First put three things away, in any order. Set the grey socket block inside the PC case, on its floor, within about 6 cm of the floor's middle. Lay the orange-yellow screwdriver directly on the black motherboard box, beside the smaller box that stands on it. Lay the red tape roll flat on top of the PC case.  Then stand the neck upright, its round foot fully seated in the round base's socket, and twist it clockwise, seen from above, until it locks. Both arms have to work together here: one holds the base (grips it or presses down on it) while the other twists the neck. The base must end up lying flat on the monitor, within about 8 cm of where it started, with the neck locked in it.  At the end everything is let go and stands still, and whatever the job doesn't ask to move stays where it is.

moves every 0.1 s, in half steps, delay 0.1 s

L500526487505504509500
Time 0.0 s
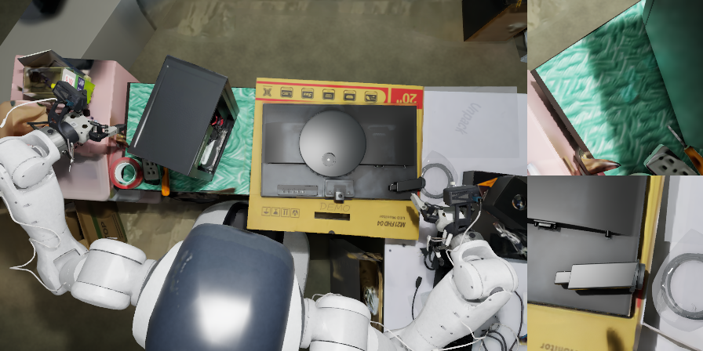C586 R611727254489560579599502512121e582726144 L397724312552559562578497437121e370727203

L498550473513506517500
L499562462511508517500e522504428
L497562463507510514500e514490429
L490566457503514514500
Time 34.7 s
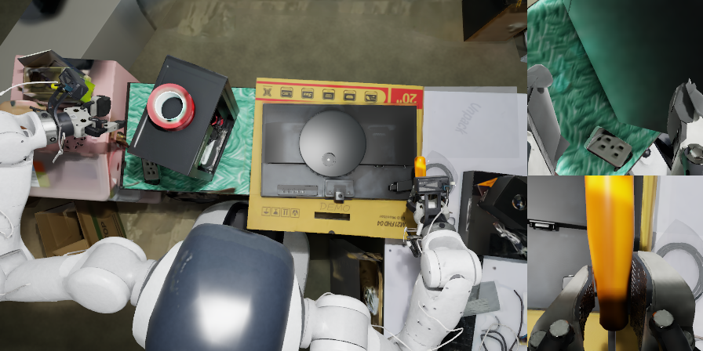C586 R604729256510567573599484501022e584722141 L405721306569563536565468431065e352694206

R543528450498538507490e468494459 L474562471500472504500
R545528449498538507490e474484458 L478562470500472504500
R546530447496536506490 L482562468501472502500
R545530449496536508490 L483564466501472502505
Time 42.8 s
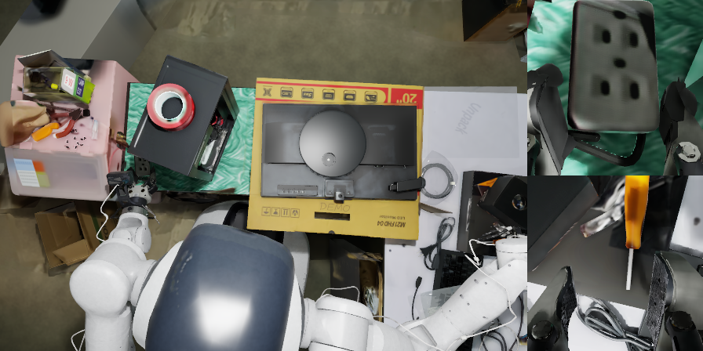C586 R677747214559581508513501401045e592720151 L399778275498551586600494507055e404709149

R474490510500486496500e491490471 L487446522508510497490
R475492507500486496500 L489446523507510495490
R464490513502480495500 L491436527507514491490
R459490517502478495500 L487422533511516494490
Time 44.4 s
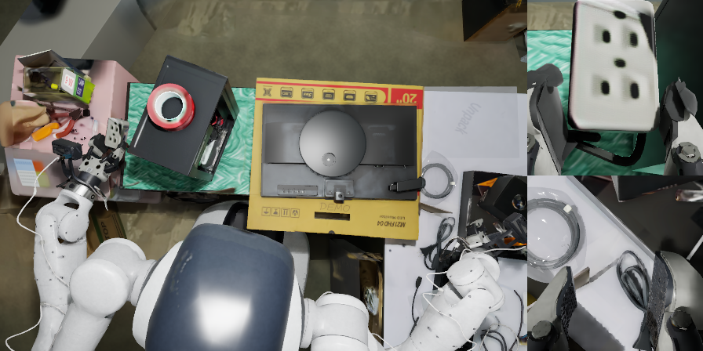C586 R651740226555571544561502421045e579721135 L395736292535535587593473473055e381704158

R474494510503486497500e487494483 L509448518506512498490
R473496508503486497500 L513450517506512500490
R464494513503480497500 L521438518506514498490e476506528
R459490517505476496500 L527424520508516497490e470506535
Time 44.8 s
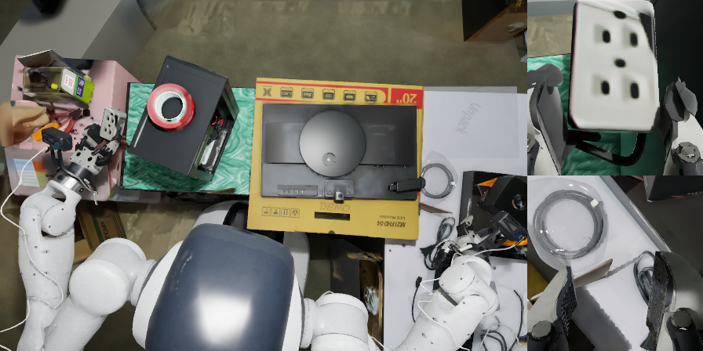C586 R643738230549568554572503431045e575721131 L398723297545531584588471463055e374703164

R474494510504484499500 L518446515508510499490
R476494509504486499500 L521450511507510502490
R465492515504480499500 L532440512506514500490
R459490517506478498500 L536428517508516499490
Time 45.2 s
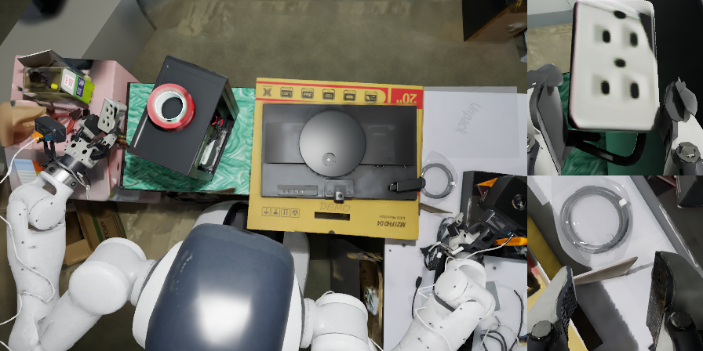C586 R636736233542566563581503442045e572722130 L403712300553527580584471455055e369703169

R476494509504486499500 L525452510504510500490
R474494510504486499505 L529456509505510502490
R463492516503480497505 L541446508507514502490e482516543
R458490518504476499500 L550434509507518502490e478520555
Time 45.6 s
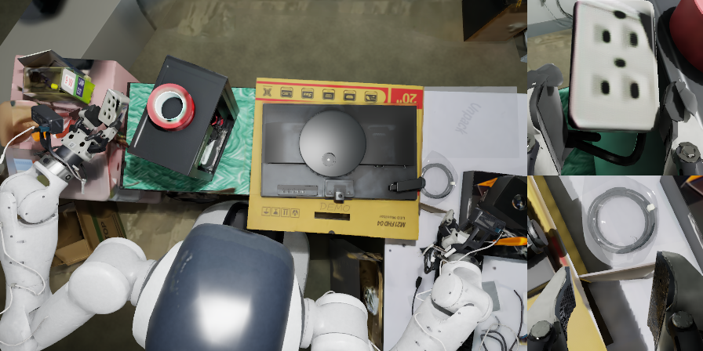C586 R631735236535563569587504452047e570723129 L407704302558525577581472448055e364702175

R452488520506472498500e491512503 L554434508510518503490
R446486522506470498500e491514505 L555442505508518505490
R461490516504480500500 L539462502505514502490
R458490520504478499505 L543466501506514504490e488514549
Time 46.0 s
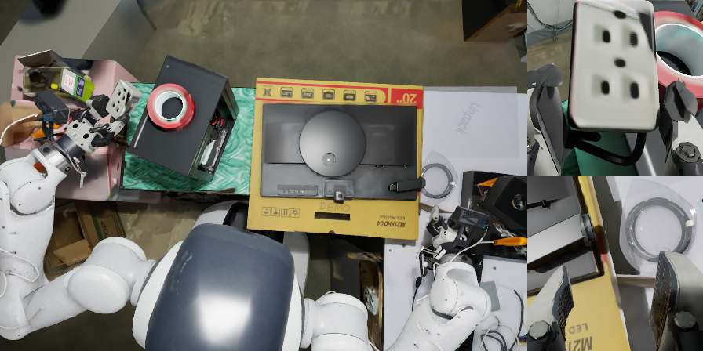C586 R620732240521560577596504472050e568724129 L419692304568524569573475437055e359703187

R443486525506468498505 L553464499506518504490e486514561
R436482530506464498506 L569458496508524504490
R438482529504466499500 L567466497505524507490
R436482530502466499500 L570478493503526508490
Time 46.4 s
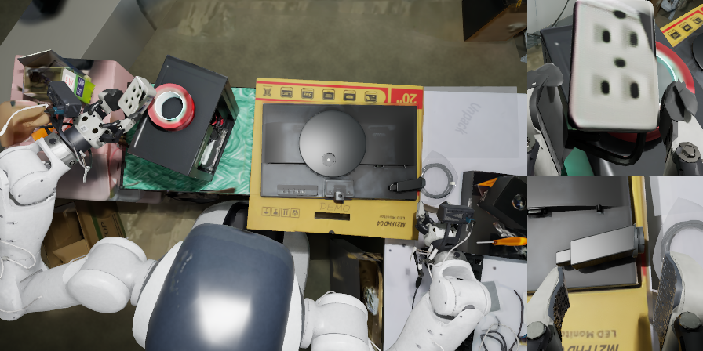C586 R608729245503557582600503494055e570723130 L430685304576524560565479427055e355703198

R436484530502466499500 L571482491505526509490e485478568
R438482529502466499505e534494522 L572490488505528509490e488476566
R438482527501468497505e539490524 L574492487505528509490
R438478529500468496506 L572500486503528509490
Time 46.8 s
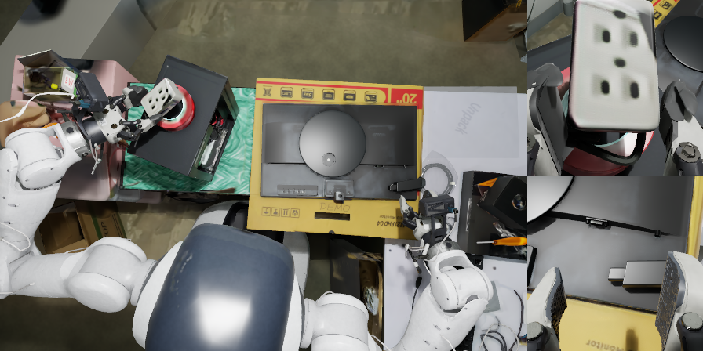C586 R595726251483556581598503518059e577721133 L444683302584528546551484416055e352696212

R436478530499468496500 L571506484502528510490
R438478529497468497500 L570512482502528510490
R438480527496468495500 L570516482503528509490
R438480529497470492505 L568520481504528511490
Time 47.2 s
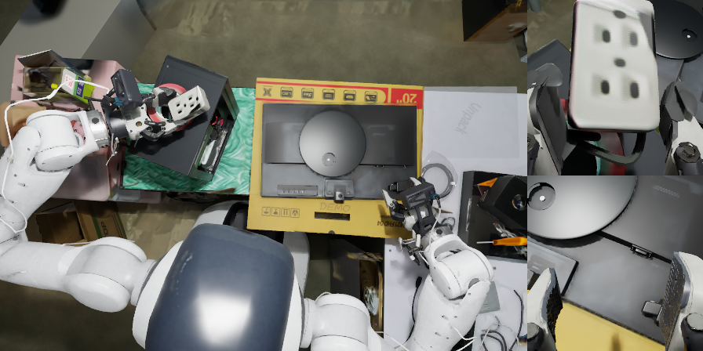C586 R581721257467558575592501540063e587715139 L458684300590533529535489407055e351684224

R438478529497472492505 L565524480502528512490
R438476527495472493505 L563528481502528512490
R440478527495472493500 L563532481502528512490
R440480527497474492500 L563534479502528512490
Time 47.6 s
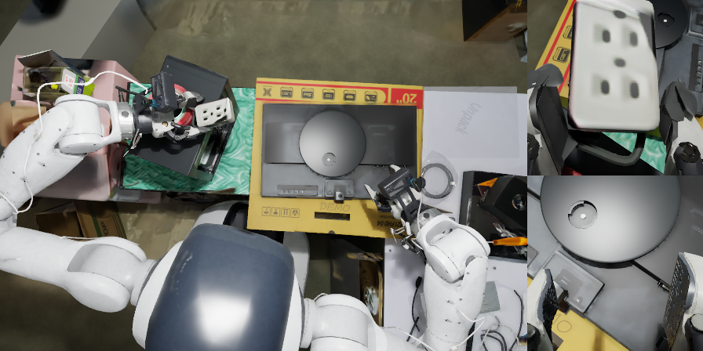C586 R568716263455561565582499558069e598706148 L472689296591540512517493402055e354671237

R438480527497474492500 L561536480502526512490
R437480526496474495506 L556536479502524512490
R439482525496474495506 L554536478503524509490
R439486525498476494500 L542528482503520508490
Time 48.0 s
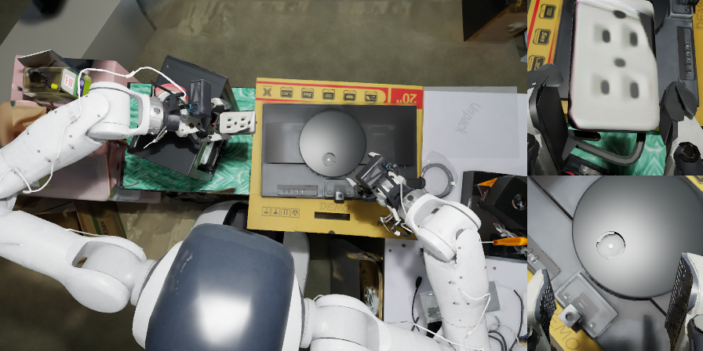C586 R555712268446564555569497572073e606691159 L484696293588547497499496400055e362659249

R436486524498476494500 L533520486502516506490
R436488522496476495500 L526514488501514504490
R438490523497476497500 L524516489501512504490
R449494517497480499500 L524516489501510504490
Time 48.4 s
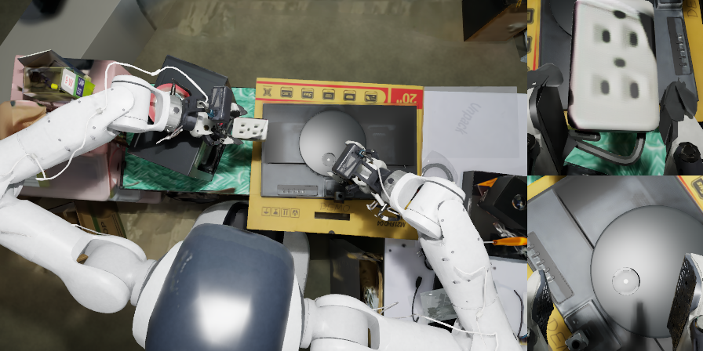C586 R542708273439566544556496583075e609675171 L490700291585551489489497401055e369655256

R458496513497484499500 L525514487501512504490
R466496513497488499500 L525514487503512503490
R472496510499490498500 L523514487503512503490
R474496510500490500500 L523514487501512504490
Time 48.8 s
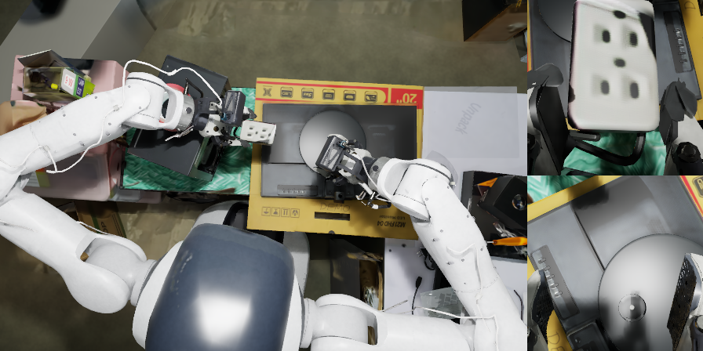C586 R533707276435567536547498588075e608665181 L494704290582554484482498402055e374652260

R474496510501490502500 L523514487501512504490
R474498510498490501500 L523514487501512504490
R475498507498490501500 L523514487501510502490
R473496508499490503500 L525514487503510501490
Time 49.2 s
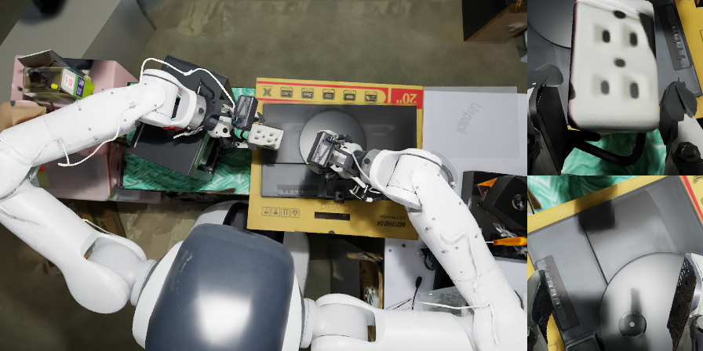C586 R528707277432566531540498591075e606661187 L498707288579557479475499403055e380651264

R473498508499492503500 L523516487501512504490
R476498509500492500500 L515508488501508502490
R479498506500492500500 L506500493
R483498506500494500500 L502496495
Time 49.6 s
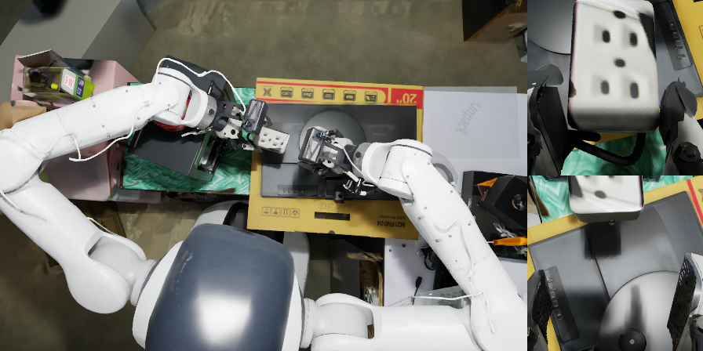C586 R523706279430566527535499594075e605658192 L502710287577559476470499405055e384650267

R491500503 L502498495
R492498503499496503500 L502498495
R492498501 L502496493
R491498503 L500498496
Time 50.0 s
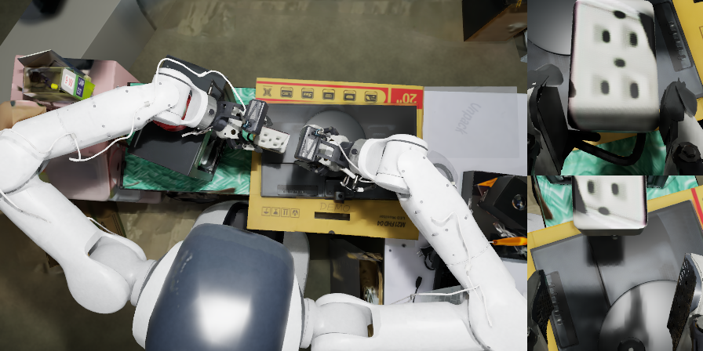C586 R520706280428565524532500595075e604657195 L502710287577559476470500405055e384651267

R489498504500496500500
R489498504
R492500503
hold
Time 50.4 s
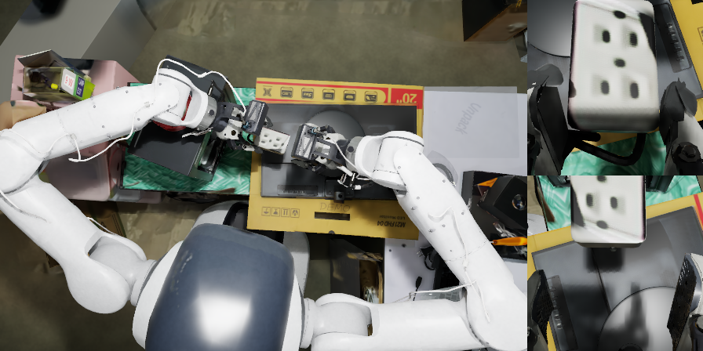C586 R518706280428565523530500595075e603656197 L502710287577559475470500405055e384651267

hold
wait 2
R482506504501500502500
R468514505501502504500
R467516502
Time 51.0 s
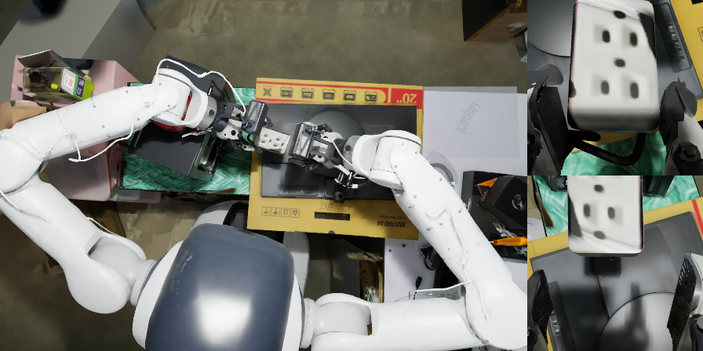C586 R516706281427564524531500595075e603656198 L502710287577559475470500405055e384651267

R475514501
R478510504
R482510503
R486506503
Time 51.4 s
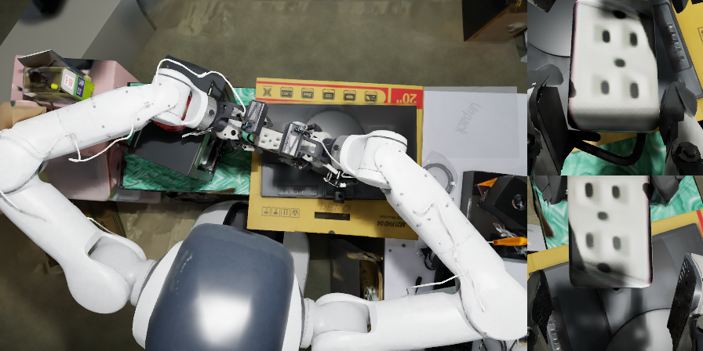C586 R511709282427564524531500595075e601656201 L502710287577559475470500405055e384651267

R490506502
R490504502
R491506503
R490506502
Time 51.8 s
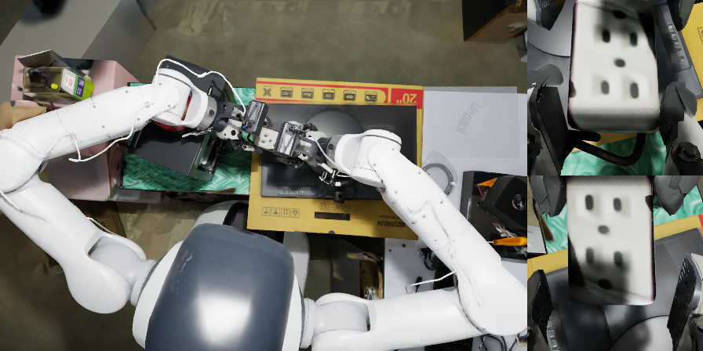C586 R509710283427564524531500595075e601656203 L502710287577559475470500405055e384651267

R492504503
R494502502501500502460
R496502501501500502460
R500502500500500500460
